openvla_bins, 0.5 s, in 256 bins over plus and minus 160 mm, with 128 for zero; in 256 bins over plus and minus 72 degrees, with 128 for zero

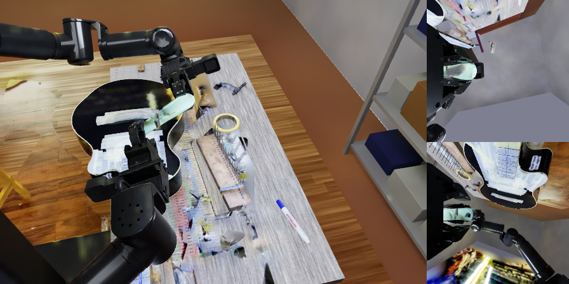R -173 -23 816, -15 -61 78, -29 -72 -62, 58. L -79 -110 864, 17 59 -79, -31 -72 -61, 41. Camera 855, 0 -68 -74

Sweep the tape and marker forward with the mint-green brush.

127 124 133 127 128 126 138 128 128 128 128 128 128 0
